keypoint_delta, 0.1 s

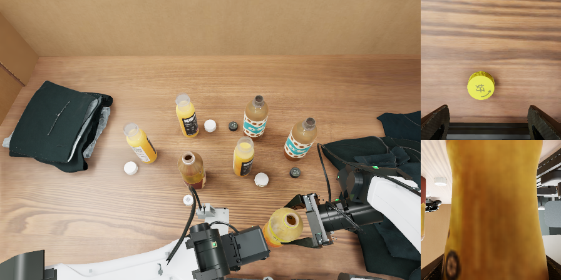R 128 624 87, -88 46 -13, 14 -2 -99, 64. L -23 682 42, 3 99 13, 100 -2 -2, 61. Camera 752, -5 89 45, 100 6 0

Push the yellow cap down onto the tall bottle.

R500500500503504482500503514 L500503499501501502492499502
